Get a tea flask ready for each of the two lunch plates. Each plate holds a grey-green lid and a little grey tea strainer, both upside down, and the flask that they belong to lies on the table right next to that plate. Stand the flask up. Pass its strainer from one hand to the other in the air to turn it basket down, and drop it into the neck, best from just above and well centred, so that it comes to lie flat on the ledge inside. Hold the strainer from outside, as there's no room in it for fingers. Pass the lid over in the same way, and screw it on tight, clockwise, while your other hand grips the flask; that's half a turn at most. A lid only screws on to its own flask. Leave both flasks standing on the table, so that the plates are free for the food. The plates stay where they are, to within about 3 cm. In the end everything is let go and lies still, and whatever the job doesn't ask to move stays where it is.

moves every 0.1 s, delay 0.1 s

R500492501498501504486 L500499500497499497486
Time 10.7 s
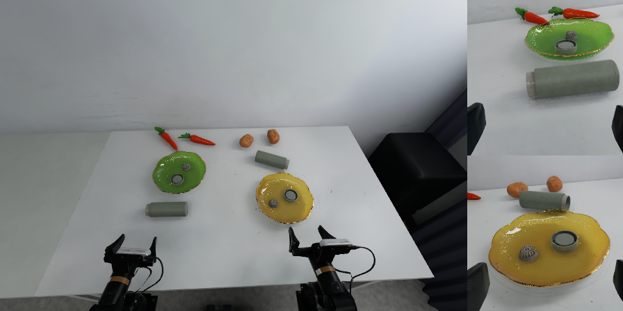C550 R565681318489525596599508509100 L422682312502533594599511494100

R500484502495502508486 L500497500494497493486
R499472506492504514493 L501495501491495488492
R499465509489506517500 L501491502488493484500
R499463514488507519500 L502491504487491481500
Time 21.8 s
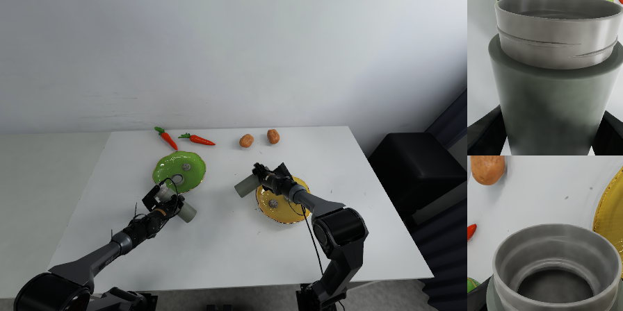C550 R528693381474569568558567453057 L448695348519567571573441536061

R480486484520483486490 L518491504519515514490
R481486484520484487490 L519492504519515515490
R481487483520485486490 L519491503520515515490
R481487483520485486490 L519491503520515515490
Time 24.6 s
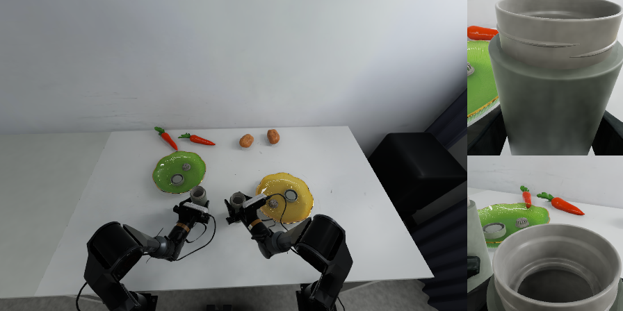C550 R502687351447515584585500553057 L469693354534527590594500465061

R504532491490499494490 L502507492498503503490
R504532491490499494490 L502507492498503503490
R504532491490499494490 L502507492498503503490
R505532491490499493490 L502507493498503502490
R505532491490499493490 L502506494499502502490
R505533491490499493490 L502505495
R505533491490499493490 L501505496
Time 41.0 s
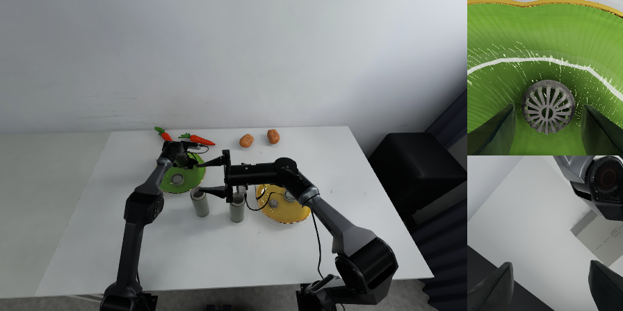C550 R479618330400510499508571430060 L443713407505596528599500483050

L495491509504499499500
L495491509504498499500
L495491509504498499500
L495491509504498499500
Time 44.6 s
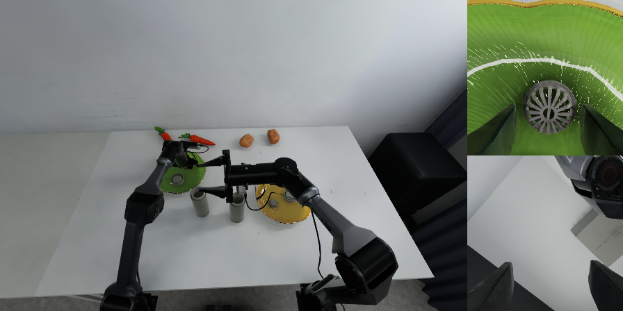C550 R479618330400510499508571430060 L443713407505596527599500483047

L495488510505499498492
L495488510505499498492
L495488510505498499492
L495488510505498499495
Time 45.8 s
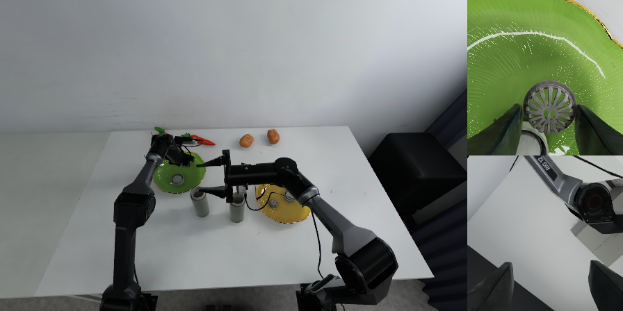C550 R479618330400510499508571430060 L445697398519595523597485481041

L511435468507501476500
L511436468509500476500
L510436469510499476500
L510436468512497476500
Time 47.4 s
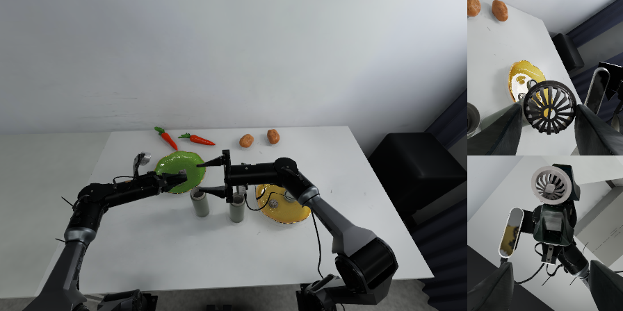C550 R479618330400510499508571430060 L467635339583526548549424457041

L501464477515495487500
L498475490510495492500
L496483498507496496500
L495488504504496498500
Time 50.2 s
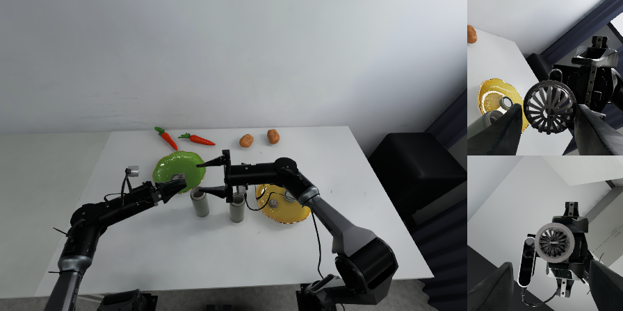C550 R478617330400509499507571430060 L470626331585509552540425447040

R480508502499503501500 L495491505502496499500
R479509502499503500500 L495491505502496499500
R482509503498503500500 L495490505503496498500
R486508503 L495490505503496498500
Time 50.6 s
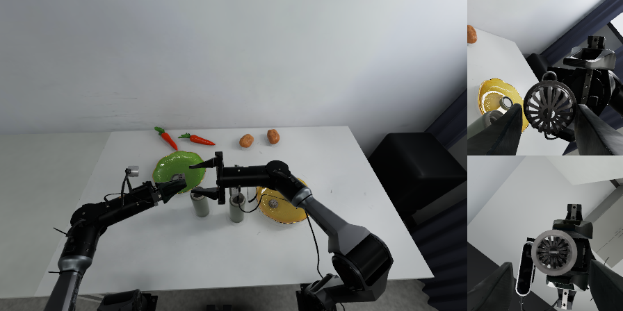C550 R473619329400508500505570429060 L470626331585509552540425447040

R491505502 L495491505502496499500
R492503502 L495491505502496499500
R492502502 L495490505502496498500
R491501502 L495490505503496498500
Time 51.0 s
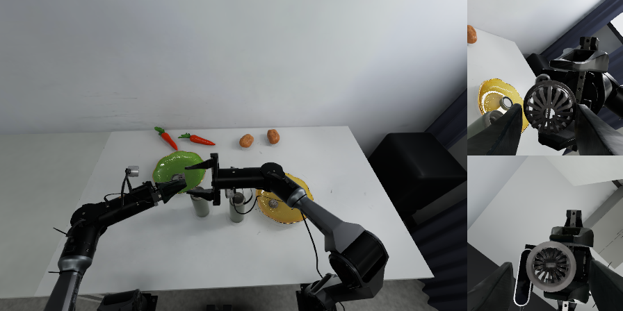C550 R470620330400508501505570428060 L470626331585509552540425447040

R490501501 L495491505503496499500
R490501501 L495491505502496499500
R493500501 L495491505502496499500
R496500501 L495490505502496498500
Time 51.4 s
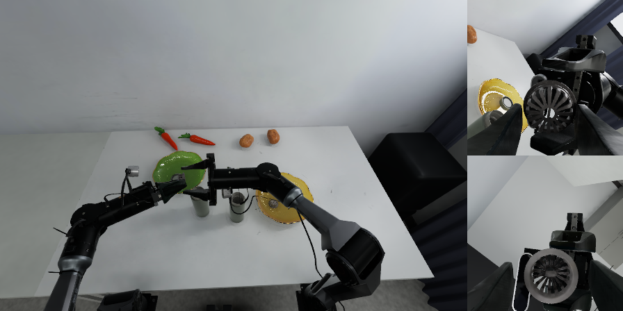C550 R467621330400508501505569428060 L470626331585509552540425447040

R498500501 L495490505503496498500
L495491505503496499500
L495491505502496499500
L495491505502496498500
L495491505502496498500
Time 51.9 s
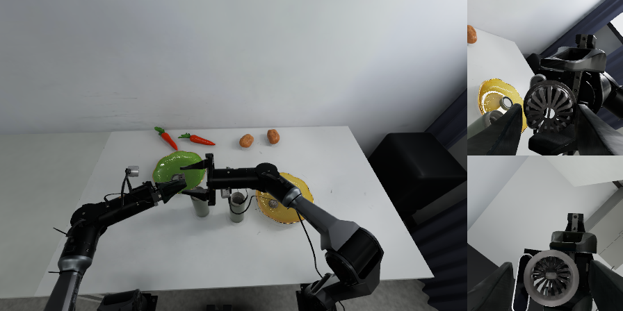C550 R467621330400508502504570428060 L470626331585509552540425447040

L495491505502496499500
L495491505502496499500
L495490505502496498500
L495490505503496498500
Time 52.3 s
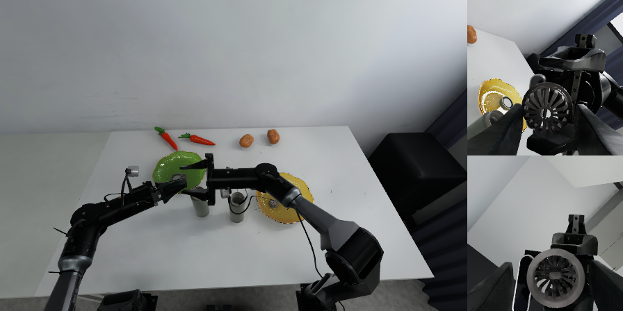C550 R466621330400508502504570428060 L470626331585509552540425447039

L495491505503496499506
L495491504502496499500
L495491505502496498500
L495490505502496498506
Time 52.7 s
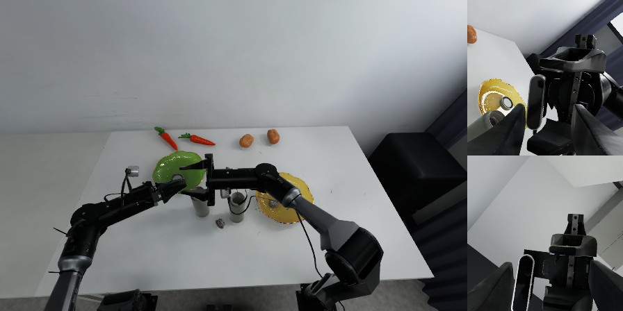C550 R466621330400508502504570428060 L470626331585509552540425447035

L495491504503496499500
L495491505502496499500
L495491505502496499506
L495490505502496498500
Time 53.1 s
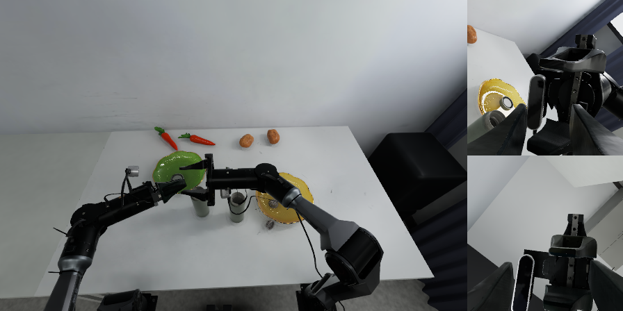C550 R466621330400508502504570428060 L470626331585509552540425447032

L495490505503496498500
L495491505503496499506
L495491505502496499500
L495491505502496498500
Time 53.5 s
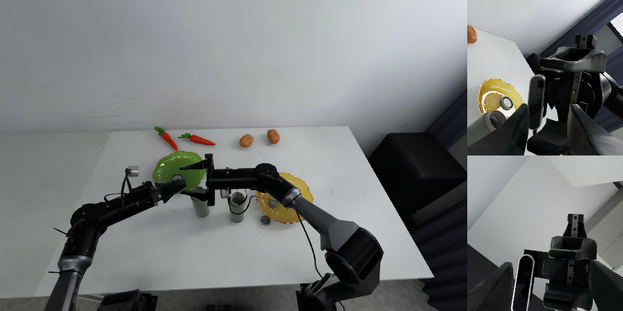C550 R466621330400508502504570428060 L470626331585509552540425447029

L495490504502496498506
L495491505502496499500
L495491505502496499500
L495491505503496498506
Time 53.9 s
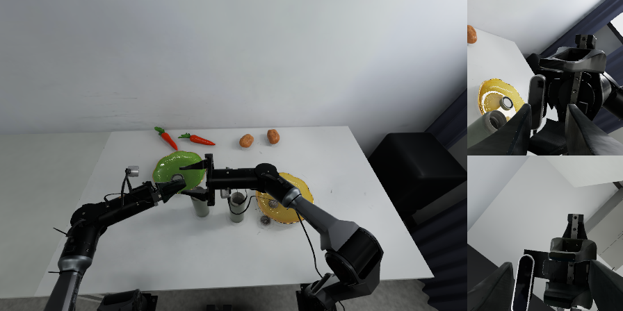C550 R466621330400508502504570428060 L470626331585509552540425447026

R500500500500500500495 L495491505503496499500
R500500500500500500495 L495491505502496499500
R500500500500500500492 L495490505502496498506
R500500500500500500492 L495490505502496498500
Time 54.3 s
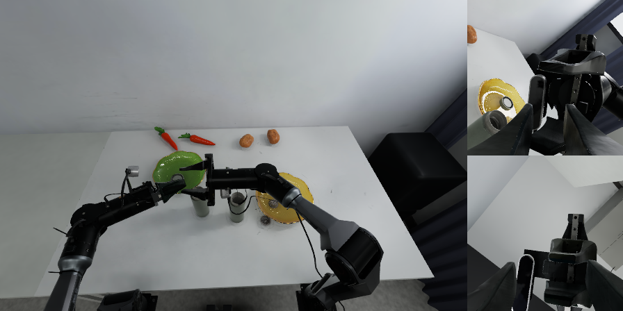C550 R466621330400508502504570428054 L470626331585509552540425447023

R500500500500500500492 L495490505503496499500
R500500500500500500492 L495490505502496499506
R500500500500500500492 L495490505502496498500
R500500500500500500492 L495490505502496498500
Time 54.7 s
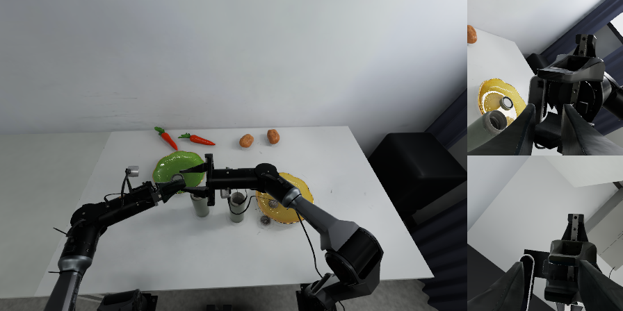C550 R466621330400508502504570428041 L470626331585509552540425447019

R500500500500500500492 L495490505503496499506
R500500500500500500492 L495490505503496499500
R500500500500500500492 L495490505502496498500
R500499500500500500492 L495490504502496498506
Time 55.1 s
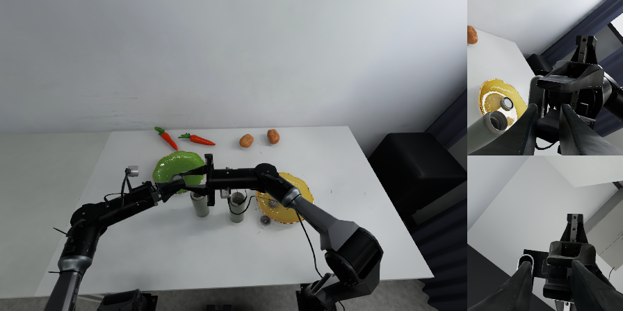C550 R466621330400508502504570428029 L469626331585509552540425447016

R501499501500500500492 L496491503502497499500
R501499501500501500492 L496491503502497499500
R501499501500501500492 L496491502502497499506
R501499501500501500495 L497491502502497499500
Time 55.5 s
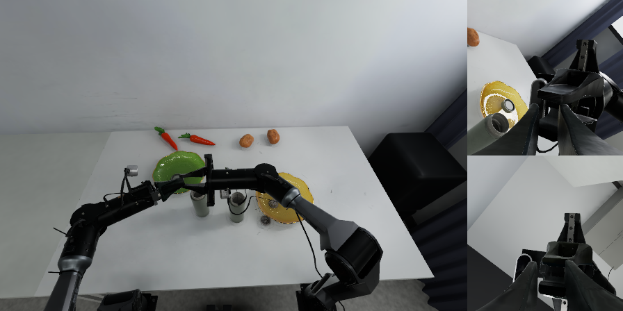C550 R466621330400508501505569428021 L469626332584509553541426447014

R501499501501500500492 L497491502502497498500
R501498501501500500495 L497491502501497498500
R501498501501501500495 L497491502501497498500
R501498501501500500495 L497491502500497498500
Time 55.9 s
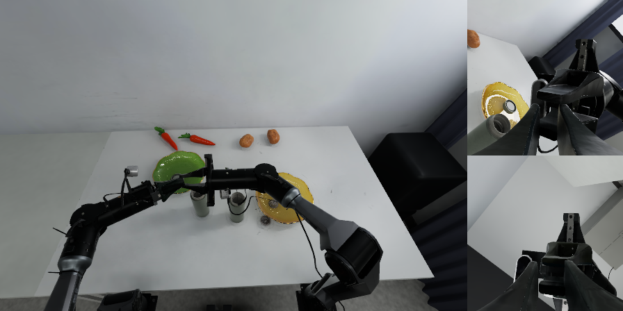C550 R466621330400508501505569428020 L469626332584509553542427446013

R501499501501500500506 L497491502500497498500
R501498501 L497491502500497498500
R501498501 L497491502500497498500
R501498501 L497491502500497498500
R501498501 L497491502500497498500
R501498501 L497491502500497498500
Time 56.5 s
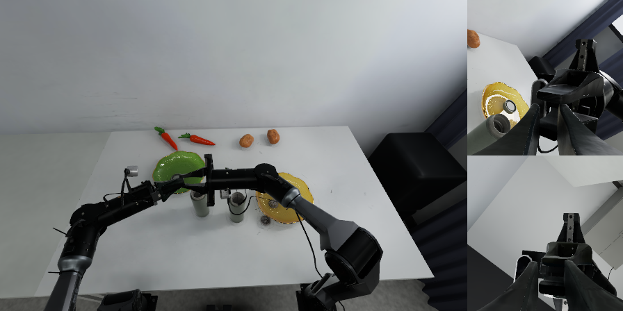C550 R466621330400508501505569428020 L469626332584509553542427446013

R501499501 L497492502500497498500
R501500502 L497493503500498498500
R502501502 L498494502
R502501502 L498495502
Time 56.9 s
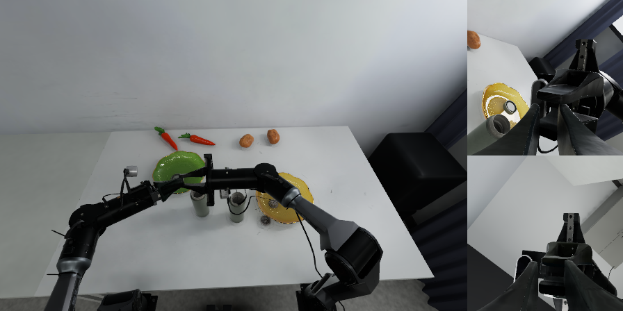C550 R466620329400508501505569428020 L469625331584509554542427446013

R502501502 L498495502
R502501502 L498495502
R502501502 L498495502
R501501502 L498495502
R501501502 L498495502
R501501502 L498495502
R501501502 L498496502
R501501502 L499496502
R501502502 L499496502
R501502502 L499496502
R501502501 L499497501502499500506
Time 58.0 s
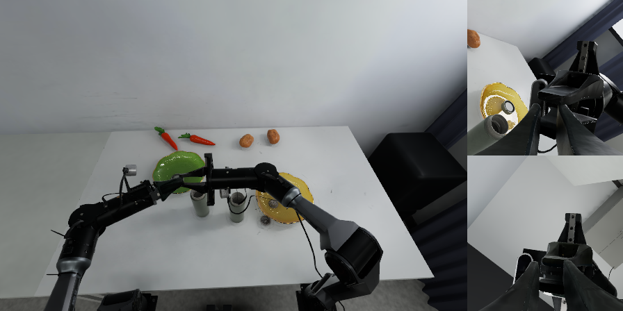C550 R466620330400507501505570429019 L469625332584509554541425448012

R500502501 L499497501503499500500
R500502501 L499497501503500500500
R501502501 L500498501503500501500
R500503501 L500498501503500501500
R500503501 L499498501503500501500
R500503501499501499537 L499498501503500501537
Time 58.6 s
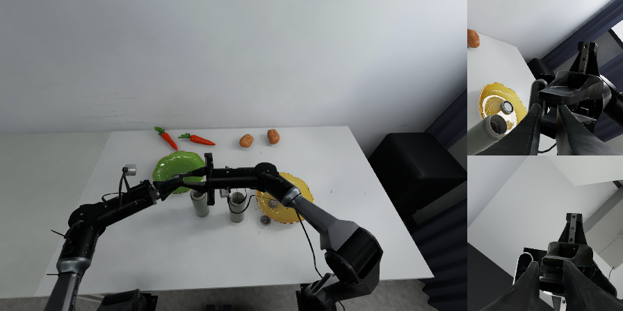C550 R466620330400507501504571429019 L469624332584508554541424449011

R500503501499501499537 L499498501503500501537
R499503498498500499523 L500499500503500501524
R498503495 L501501500503500502506
R498502494 L501502500503500502500
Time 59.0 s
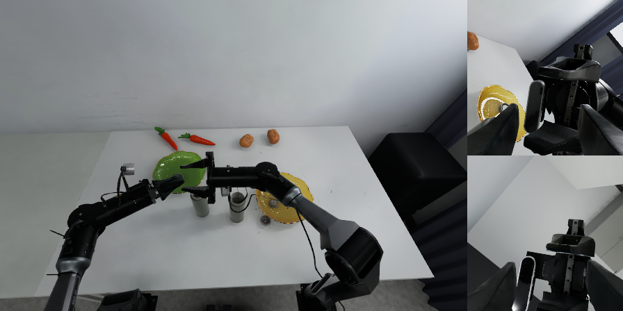C550 R467620332400508503503571430055 L468623332583507555540424449046

R498502495 L501502500503500502500
R498502494 L500502499503500502500
R508502494500499496500 L501503499503501503500
R519503493503500492500 L501503499503501503500
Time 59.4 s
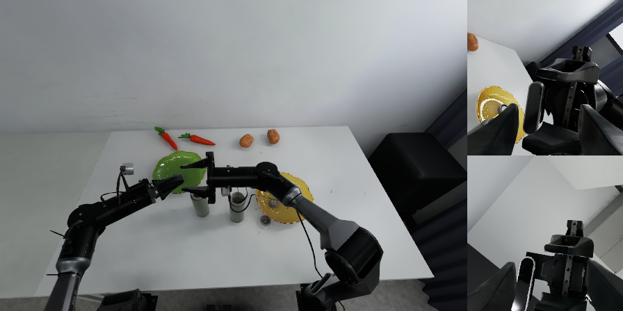C550 R467620332400508504503571430056 L468623332583506555540424449046

R530509491504502486500 L501503499503501503500
R535515487503502482500 L501503499503501503500
R525516486500500486500 L501503499503501503500
R523524486498500484500 L501503499503501503500
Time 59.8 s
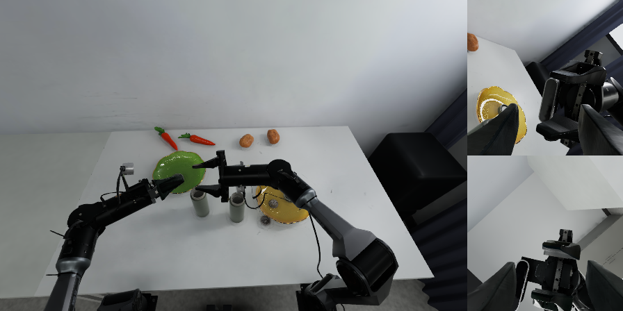C550 R476622332403521510510576436056 L468623332583506555540424449046

R524532486497500482500 L501503499503501503500
R519528487497500484500 L501503499503501503500
R521530487497500483500 L501503499503501503500
R524533486497501481500 L501503499502501502500
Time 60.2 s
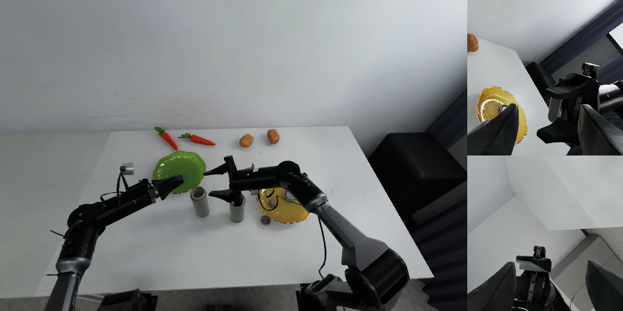C550 R484629331408537512522575438056 L468623332583506555540424448046

R519528487496501485500 L501503499
R521530487496501483500 L501503499
R524533488496502481500 L501503499
R519527489496502484500 L501503499
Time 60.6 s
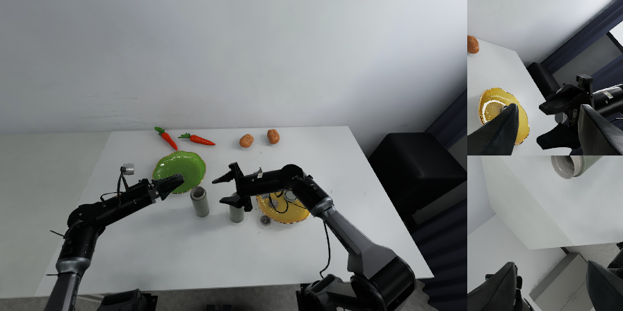C550 R491638329417553514534571438056 L468623332583506555541426447046

R522529488497502483500 L501503499
R524533487497502480500 L501502499
R519527487497501484500 L500502500
R521529487497502483500 L500502500
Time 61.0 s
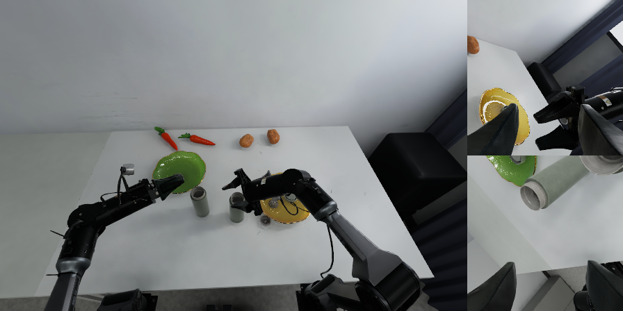C550 R498646329429568518545564438056 L468623332583506555541426447046

R524532486497502481500 L500502500
R518526488497502485500 L501502499
R521528488497502482500 L501502500
R524531487498501480500
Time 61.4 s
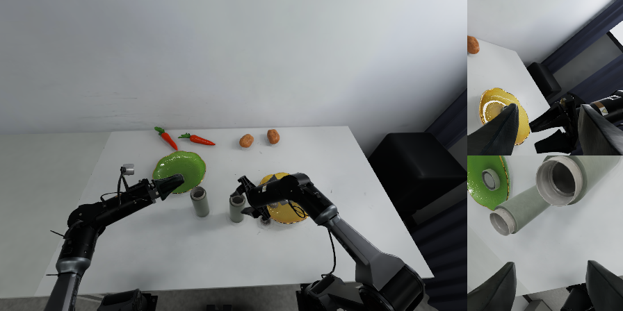C550 R505654328442579520554556437056 L468623332583506555541426447046

R529535487499501476500
R532537487499502475500
R532536488500501474500
R532535489501501474500
